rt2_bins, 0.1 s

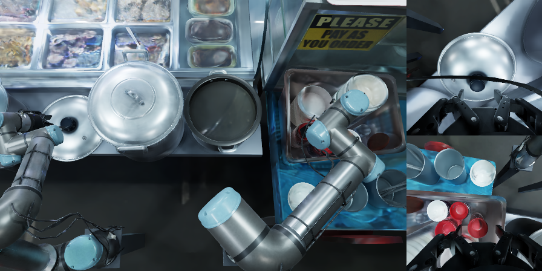R 419 -571 241, 2 0 -100, -15 99 -1, 88. L 533 512 76, 32 -27 -91, 64 77 0, 80. Camera 81 -122 1308, 30 -1 -95, -2 -100 1

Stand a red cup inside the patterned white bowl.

0 127 128 128 128 128 128 0 128 128 128 128 128 128 22
